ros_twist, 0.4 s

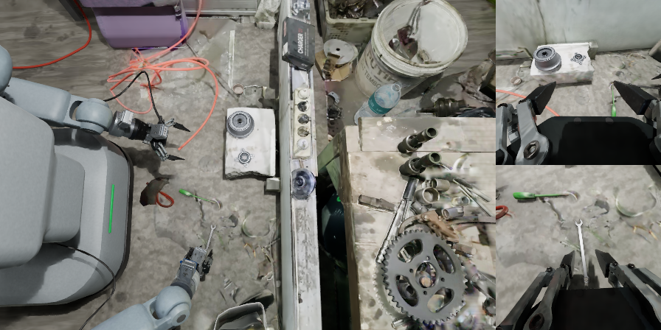R 327 -152 50, 19 46 -87, 93 -37 1, 40. L 293 200 221, 79 -14 -59, -17 -99 1, 101. Camera 491 -115 1185, 1 24 -97, 100 -5 -1

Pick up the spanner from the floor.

right_twist: {linear: {x: -0.001, y: 0.007, z: -0.037}, angular: {x: -0.04, y: 0.05, z: 0.14}}
right_gripper: {position: 0.040}
left_twist: {linear: {x: 0.000, y: 0.000, z: 0.000}, angular: {x: 0.00, y: 0.00, z: 0.00}}
left_gripper: {position: 0.101}
